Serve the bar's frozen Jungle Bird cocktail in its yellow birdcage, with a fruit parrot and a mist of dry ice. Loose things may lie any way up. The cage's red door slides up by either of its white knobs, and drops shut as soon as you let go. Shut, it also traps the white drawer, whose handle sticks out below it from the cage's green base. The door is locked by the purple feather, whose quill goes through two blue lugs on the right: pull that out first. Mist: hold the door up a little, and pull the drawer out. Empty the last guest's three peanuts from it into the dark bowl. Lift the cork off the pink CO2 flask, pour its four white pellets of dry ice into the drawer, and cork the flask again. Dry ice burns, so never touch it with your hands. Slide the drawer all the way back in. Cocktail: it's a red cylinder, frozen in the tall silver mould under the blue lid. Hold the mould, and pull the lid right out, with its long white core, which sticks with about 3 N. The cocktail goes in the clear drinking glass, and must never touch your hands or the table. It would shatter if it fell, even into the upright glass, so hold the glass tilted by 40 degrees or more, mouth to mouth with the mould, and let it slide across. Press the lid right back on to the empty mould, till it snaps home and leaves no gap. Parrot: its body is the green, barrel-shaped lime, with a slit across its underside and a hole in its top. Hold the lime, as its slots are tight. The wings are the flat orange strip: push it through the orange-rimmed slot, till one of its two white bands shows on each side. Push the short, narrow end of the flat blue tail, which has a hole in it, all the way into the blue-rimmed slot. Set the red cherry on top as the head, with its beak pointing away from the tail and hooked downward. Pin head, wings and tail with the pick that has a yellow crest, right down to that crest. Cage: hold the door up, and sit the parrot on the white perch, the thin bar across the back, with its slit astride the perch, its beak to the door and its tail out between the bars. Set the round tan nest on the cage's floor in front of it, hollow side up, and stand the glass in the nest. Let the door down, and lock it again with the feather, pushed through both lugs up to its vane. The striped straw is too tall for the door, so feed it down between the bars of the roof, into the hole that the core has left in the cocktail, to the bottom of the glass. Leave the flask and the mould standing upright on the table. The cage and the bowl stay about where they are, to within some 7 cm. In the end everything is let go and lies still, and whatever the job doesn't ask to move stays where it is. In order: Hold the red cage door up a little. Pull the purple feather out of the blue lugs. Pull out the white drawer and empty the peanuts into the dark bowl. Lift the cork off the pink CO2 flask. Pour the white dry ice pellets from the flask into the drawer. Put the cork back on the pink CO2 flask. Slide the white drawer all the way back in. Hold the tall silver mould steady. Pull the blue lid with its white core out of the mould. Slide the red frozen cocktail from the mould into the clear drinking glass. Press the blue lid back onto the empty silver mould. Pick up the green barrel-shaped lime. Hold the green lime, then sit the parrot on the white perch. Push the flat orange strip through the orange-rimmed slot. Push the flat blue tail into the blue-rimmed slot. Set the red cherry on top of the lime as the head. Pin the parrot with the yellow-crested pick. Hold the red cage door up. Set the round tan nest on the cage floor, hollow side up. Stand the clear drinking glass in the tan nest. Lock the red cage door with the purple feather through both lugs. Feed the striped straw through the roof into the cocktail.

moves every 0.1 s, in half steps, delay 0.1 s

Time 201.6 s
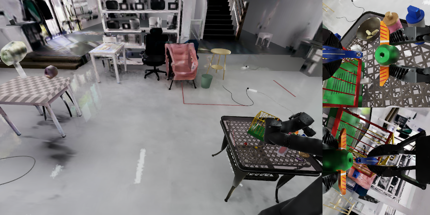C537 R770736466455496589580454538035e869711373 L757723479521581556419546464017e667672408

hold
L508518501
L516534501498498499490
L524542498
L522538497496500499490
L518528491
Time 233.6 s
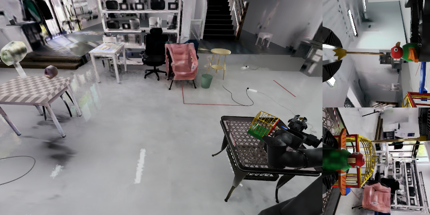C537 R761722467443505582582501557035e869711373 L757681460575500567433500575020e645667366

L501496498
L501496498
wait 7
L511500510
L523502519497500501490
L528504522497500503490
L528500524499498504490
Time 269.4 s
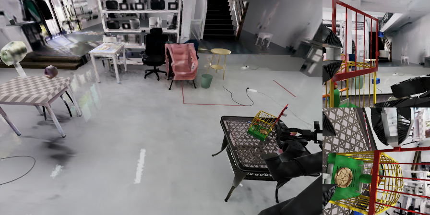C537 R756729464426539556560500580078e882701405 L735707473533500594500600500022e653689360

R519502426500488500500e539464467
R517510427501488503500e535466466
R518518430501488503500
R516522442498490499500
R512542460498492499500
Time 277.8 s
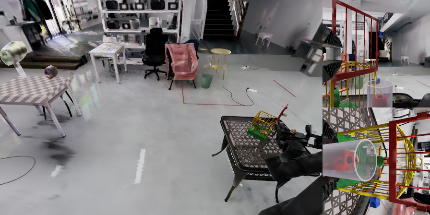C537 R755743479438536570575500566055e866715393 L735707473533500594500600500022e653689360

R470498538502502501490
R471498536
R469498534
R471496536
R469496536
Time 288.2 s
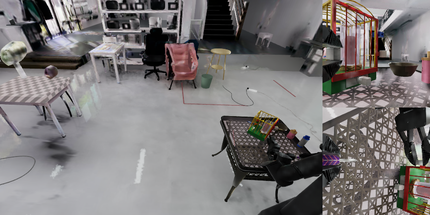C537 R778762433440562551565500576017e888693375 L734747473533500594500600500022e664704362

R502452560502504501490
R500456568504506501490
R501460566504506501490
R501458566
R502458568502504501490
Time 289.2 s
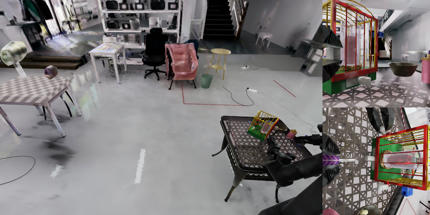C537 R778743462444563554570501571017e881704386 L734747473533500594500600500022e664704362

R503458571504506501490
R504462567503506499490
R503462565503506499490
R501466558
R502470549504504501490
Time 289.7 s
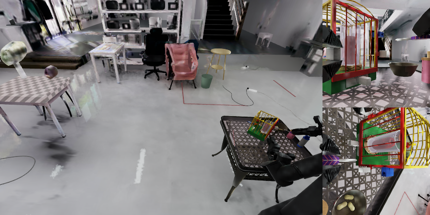C537 R779734477447563557573500568017e872711397 L734747473533500594500600500022e664704362

R503478539
R501486528
R497490522
R492494518e505490529
R490496516e509486529
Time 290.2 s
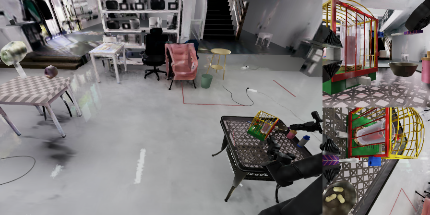C537 R778730486447562559574500567017e869712405 L734747473533500594500600500022e664704362

R495498513500502500490
R494498511
R494498511
R494498511e505490521
R495498509e510488520
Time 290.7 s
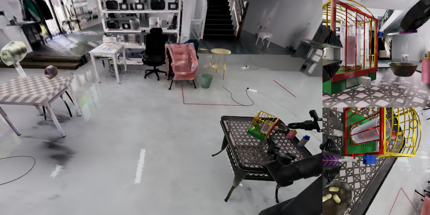C537 R777730489448562559575500566017e869711409 L734747473533500594500600500022e664704362

R498500506
hold
hold
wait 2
R499500504503500499490
R495500507505500498490
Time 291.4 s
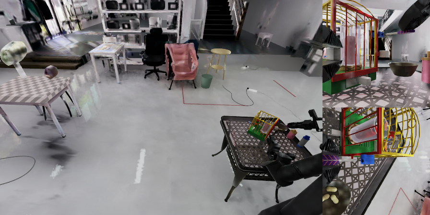C537 R776729490448562559575500566017e869710411 L734747473533500594500600500022e664704362

R493500508505500498490
R493500508505502498490
R492500510
R488500511e494498517
R487498514e495496521
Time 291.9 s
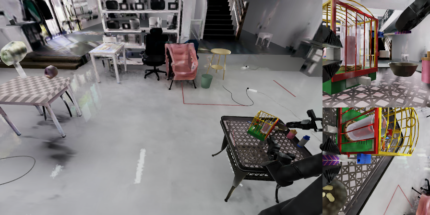C537 R775730492450560562576496565017e868710412 L734747473533500594500600500022e664704362

R486500516
R485500518
R485500518
R485500518
R486500516
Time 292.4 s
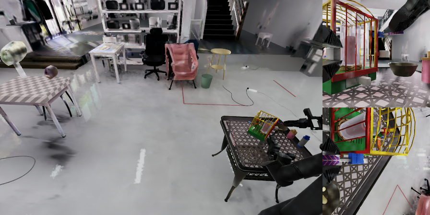C537 R771729497450560562576496565017e865710417 L734747473533500594500600500022e664704362

R489500513
R495500507
R495500507
R493500508
R492500510
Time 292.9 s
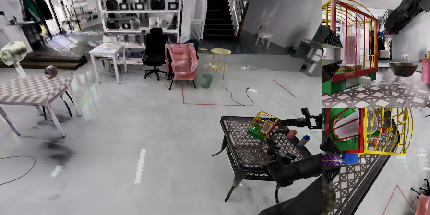C537 R769729499450560562576496565017e862710420 L734747473533500594500600500022e664704362

R492500510e499492515
R493500508e502492513
R499500504
hold
hold
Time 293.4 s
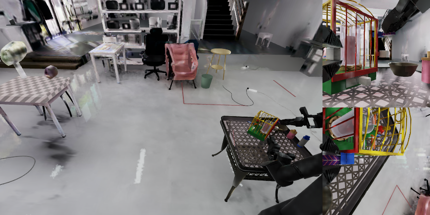C537 R767729500450560562576496565017e862709422 L734747473533500594500600500022e664704362

hold
R500500500500500500520
R500500500500500500520
R500500500500500500516
R500500500500500500506
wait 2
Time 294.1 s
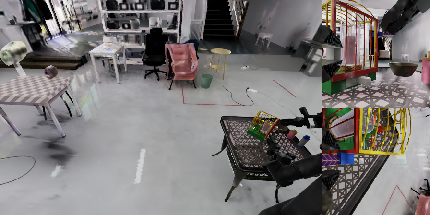C537 R767729500450560562576496565035e862709422 L734747473533500594500600500022e664704362

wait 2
L500500500500500500525
L500500500500500500525
L499498502500500500521
L496494505500500500508
L497494503
L496492505
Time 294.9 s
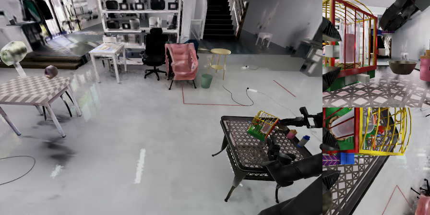C537 R767729500450560562576496565035e862709422 L735748472533501594501600499045e664703362

L496492505
L496494505
R515484482 L491492490
R529466464 L485492476
R528470457506496506500 L483496469
R518484455513492513500 L486496468
R511506444515488518525 L475496455501502504500
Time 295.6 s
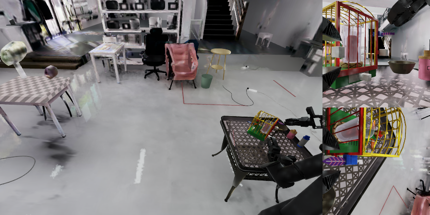C537 R771724494446556563575497567035e868708416 L733748467533501594501600499045e662701358

R505514442517486523525 L467496442500504506500
R502520456507492511518 L477498462
R502522456507492511507 L479498493494510511500
R499508453517488523500 L466494505490518522500
R505530436514484522500 L449490514492518529500
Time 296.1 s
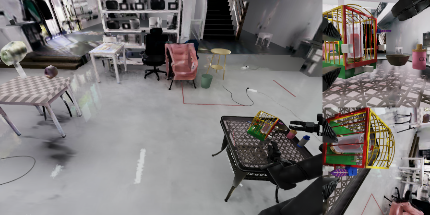C537 R771723482430532564567498574060e883701397 L726749458541511591490599493045e655692353

R506532439514486522500 L454490516493520527500
R506526464507494511500e500500456 L454490516491520526500
R503520486 L447492518490520528500
L447490518492520529500
L447490520492520529500
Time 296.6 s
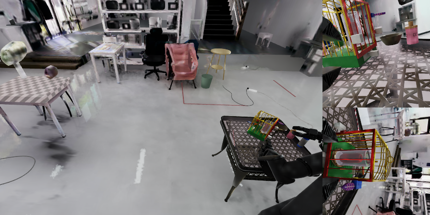C537 R772727475424522561563499578060e886698386 L716750459553532578464592486045e648678354

L449492518492520529492
L447490520492520529492
L447490520490520528488
L446490522493518527492
L449490520493518527494
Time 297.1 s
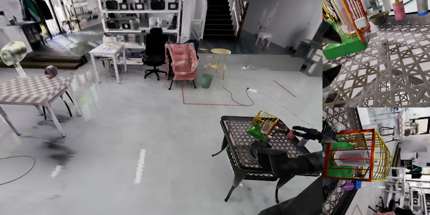C537 R772727475424521561563499578060e886698386 L706752460556553564442580485035e646672356

L451492519490520528500
L450488521493520527500
L450488523493520527500
L450492521491520526500
L452490523491520526500
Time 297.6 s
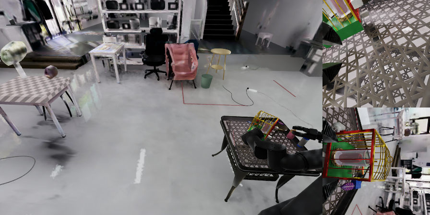C537 R772727475424521561563499578060e886698386 L694753461552573545422561491031e646670365

L450490521490518528500
L453490520491518526500e511500555
L454492518491520526500e515500556
L453492520491520526500
L455490520491520526500
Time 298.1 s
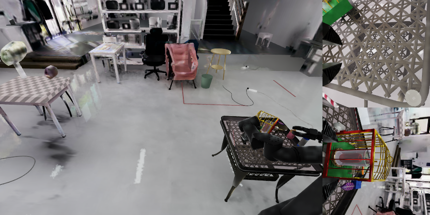C537 R772727475424521561563499578060e886698386 L682754463538589527408539502031e649669379

L456490517489520526500
L456492517489520526500
L456492517489520526500
L461494514490518522500
L468494512493516519500
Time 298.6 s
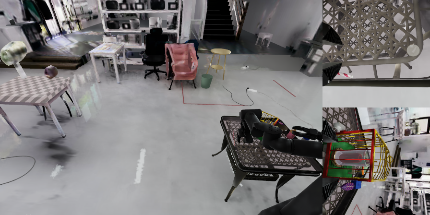C537 R772727475424521561563499578060e886698386 L670754465519598510403517517031e654665394

L471494509494512517500e515468531
L487494508497506509500e508470520
L484492509499506508500
L483494507497506508500
L487494508497506508500
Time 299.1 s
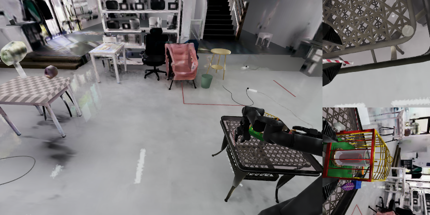C537 R772727475424521561563499578060e886698386 L665754466507600503404506526031e658660401

L487494508497506508500
L487496506497506508500e511476517
L487496506497506508500e511474517
L482492509499504508500
L491492507
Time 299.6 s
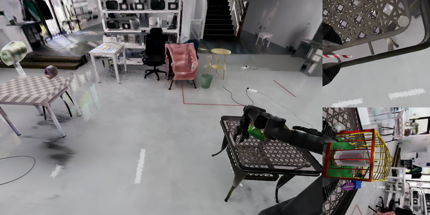C537 R772727475424521561563499578060e886698386 L662754466501600500405501530031e660657405

L497494508
L500494506
L500494506
L500494506
L500494506
L500494506
L500494506
L501496504
hold
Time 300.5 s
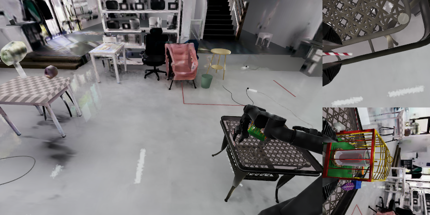C537 R772727475424521561563499578060e886698386 L661754467500600500405500531031e660657405

hold
L501522504
L501540504
L501544496
L500538494
L501532496
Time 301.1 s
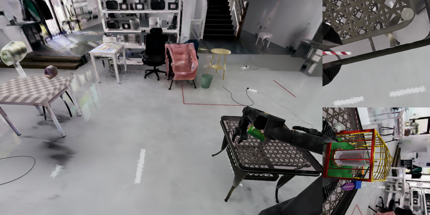C537 R772727475424521561563499578060e886698386 L661760468500600501405500531031e661659406

L501528496
L501522498
L501516498
L499514497
L499516496e502498505
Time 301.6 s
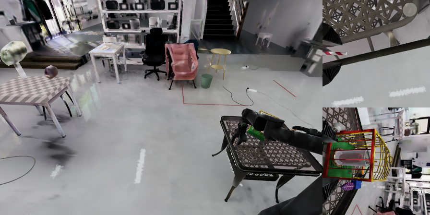C537 R772727475424521561563499578060e886698386 L661765468500600501405500531031e663662407

L501520496e504498506
L496516501
L496512499
L498512495500500500470
L498512495499502502470
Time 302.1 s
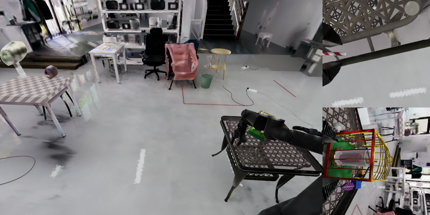C537 R772727475424521561563499578060e886698386 L660766469499600501405499530022e663662408

L505512491498500499479
L515512486
L505504493
L505504493
L504504495
